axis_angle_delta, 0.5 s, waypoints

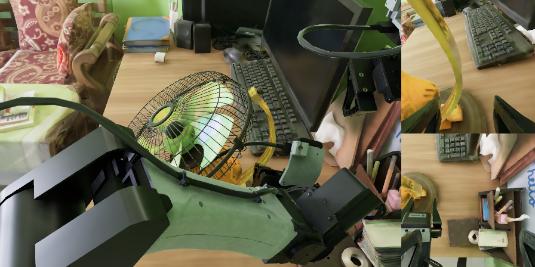R 277 -271 305, 45 2 -89, 1 -100 -2, 98. L 314 -147 130, 94 5 -34, -5 -96 -27, 54. Camera -53 -11 560, 74 -1 -67, -2 -100 -1

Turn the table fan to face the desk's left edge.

right position: 0.0 0.0 0.0
left position: -4.8 -0.3 0.9; rotation: 0.76 -0.40 -0.51 4.6; gripper: 7.0
